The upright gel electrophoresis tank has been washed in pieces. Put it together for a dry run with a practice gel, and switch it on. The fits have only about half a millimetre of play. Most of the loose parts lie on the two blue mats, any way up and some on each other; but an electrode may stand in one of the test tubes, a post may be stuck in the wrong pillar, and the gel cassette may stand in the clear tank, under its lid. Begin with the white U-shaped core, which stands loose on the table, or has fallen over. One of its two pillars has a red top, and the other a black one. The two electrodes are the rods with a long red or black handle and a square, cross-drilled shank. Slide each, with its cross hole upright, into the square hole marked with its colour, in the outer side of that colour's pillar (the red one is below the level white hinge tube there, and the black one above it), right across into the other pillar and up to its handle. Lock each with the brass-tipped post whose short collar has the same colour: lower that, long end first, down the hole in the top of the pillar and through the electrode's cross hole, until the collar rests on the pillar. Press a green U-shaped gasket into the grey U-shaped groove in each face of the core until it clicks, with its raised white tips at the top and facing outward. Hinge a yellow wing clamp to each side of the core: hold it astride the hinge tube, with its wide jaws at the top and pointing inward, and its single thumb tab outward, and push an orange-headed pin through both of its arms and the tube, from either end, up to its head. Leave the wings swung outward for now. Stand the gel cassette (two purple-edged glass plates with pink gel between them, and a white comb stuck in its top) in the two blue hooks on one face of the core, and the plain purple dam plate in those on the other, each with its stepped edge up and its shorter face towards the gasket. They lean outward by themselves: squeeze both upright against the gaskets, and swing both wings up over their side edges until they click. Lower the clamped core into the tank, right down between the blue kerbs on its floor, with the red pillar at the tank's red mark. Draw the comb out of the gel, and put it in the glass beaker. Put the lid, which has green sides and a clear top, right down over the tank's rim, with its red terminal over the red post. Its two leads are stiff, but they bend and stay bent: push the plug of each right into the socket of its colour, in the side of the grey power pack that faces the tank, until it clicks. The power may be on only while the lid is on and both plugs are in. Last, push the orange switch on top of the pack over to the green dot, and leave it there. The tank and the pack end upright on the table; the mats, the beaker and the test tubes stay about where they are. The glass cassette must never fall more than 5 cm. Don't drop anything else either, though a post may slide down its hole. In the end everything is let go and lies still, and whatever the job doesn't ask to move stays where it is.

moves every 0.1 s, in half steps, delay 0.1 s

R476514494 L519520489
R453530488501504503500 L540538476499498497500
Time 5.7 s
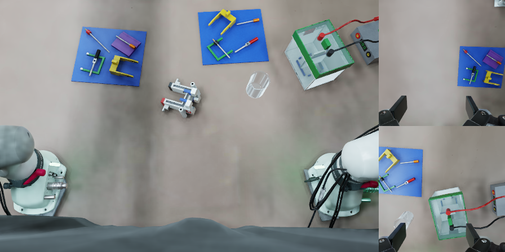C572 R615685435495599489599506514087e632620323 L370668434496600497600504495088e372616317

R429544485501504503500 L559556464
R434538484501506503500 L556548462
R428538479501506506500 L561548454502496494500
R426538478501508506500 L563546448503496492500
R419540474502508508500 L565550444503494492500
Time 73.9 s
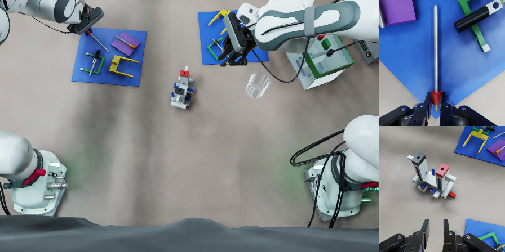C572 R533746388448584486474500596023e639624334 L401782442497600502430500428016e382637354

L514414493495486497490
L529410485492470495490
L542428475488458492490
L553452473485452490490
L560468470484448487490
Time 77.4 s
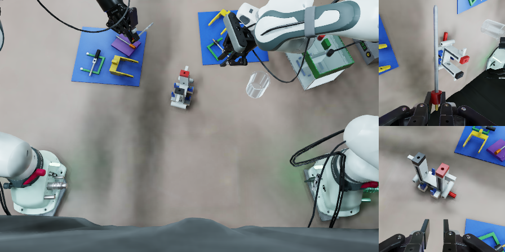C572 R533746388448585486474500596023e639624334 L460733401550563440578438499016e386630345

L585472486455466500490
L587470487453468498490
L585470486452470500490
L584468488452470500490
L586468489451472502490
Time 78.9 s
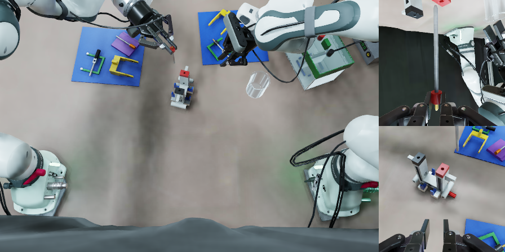C572 R533746388448585486474500596023e639624334 L493713380567512426574490566016e391636351

L552504512473490497490
L547510516477490495490
L539516521483490494490
L534518524490490493490
L530518527493490493490
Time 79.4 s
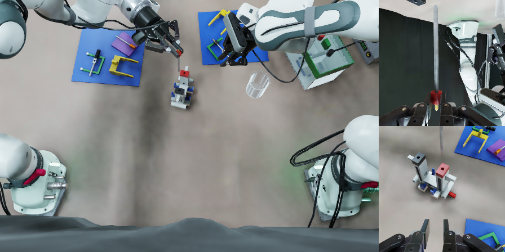C572 R533746388448585486474500596023e639624334 L497714377567504426574501567016e393639353

L530518527495490492490
L529518526495490492490
L529516526498490492490
L529514526498490492490
L529510526498490492490
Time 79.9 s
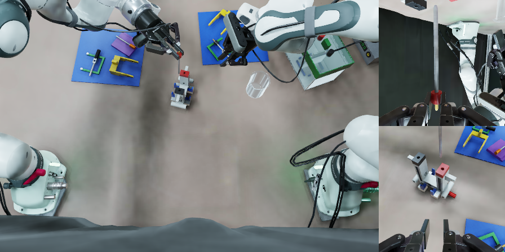C572 R533746388448585486474500596023e639624334 L498716377567503426574502567016e394641355

L529508526498490492490
L529506526500490493490
L529506526500490493490
L524508522500492493490
L516510515502494494490
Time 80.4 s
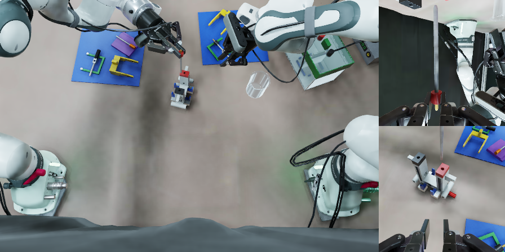C572 R533746388448585486474500596023e639624334 L500716379569501427573502569016e394642356

L508510510
L503506507
hold
L497496501
L497496498
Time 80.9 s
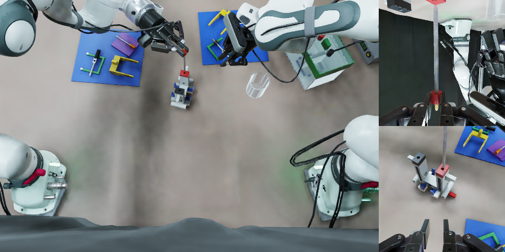C572 R533746388448585486474500596023e639624334 L502718381570499429571500570016e395644357

L498496496
L496496495
L496496495
L496496495
L496496495
L496496495
L496498495
L496500495
L496502495
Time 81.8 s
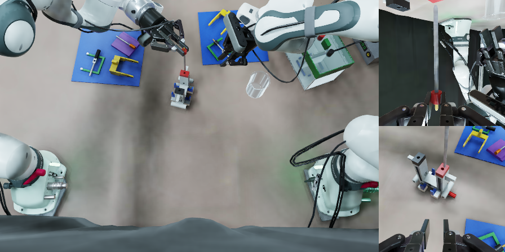C572 R533746388448585486474500596023e639624334 L502717381570500429571499570016e395644357

L498502496
L498502496
hold
hold
hold
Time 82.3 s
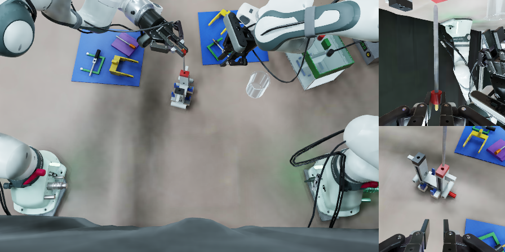C572 R533746388448585486474500596023e639624334 L501718381570500429571500570016e395643357

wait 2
L503506499
L504510498
L504512498
L504512498
L503510499
L502510501
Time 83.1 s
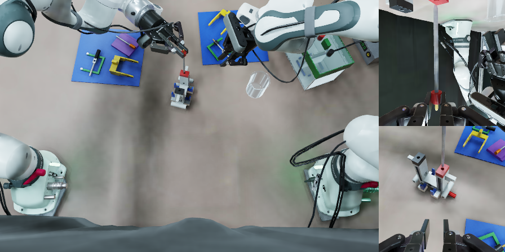C572 R533746388448585486474500596023e639624334 L501718380570500429571500570016e395643356

L502510501
L502512501
L502512501
L502512501
L502512501
L503514502
L503516502
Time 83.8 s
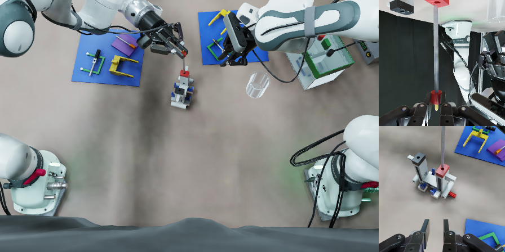C572 R533746388448585486474500596023e639624334 L501719380571500429571500571016e395643356

L503516502
L503516502
L503516502
L502514504
L502512504
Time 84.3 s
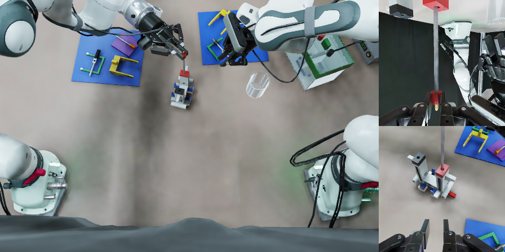C572 R533746388448585486474500596023e639624334 L501721380571500429571500571016e395644357

L502510504
L503510502
L503510502
L503508502
L503506502
hold
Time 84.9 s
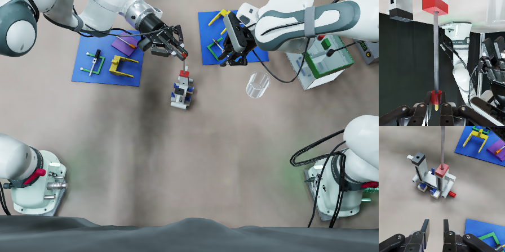C572 R533746388448585486474500596023e639624334 L501722380571500429571500571016e396645358

hold
L500494500
L497494501
L497494501
L496496500
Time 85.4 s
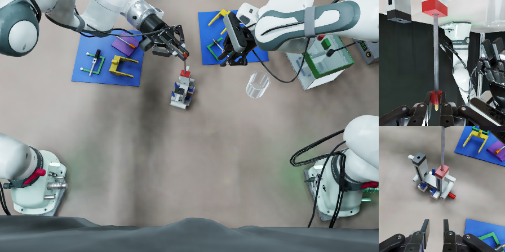C572 R533746388448585486474500596023e639624334 L502723380571500429571500571016e396646358

L496498500
L496498500
L496500500
L496500500
hold
L497526501501502503490
L498550499
L502574501499504502490
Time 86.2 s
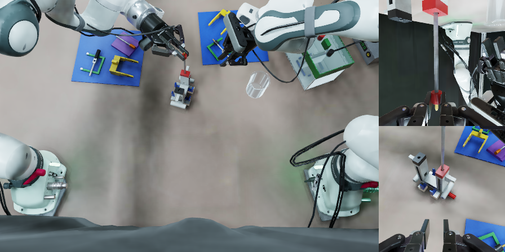C572 R533746388448585486474500596023e639624334 L502723380570500428572499570016e396647359

L503590502499506502490
L508596503
L511590502501506498490
L513572501
L512560500
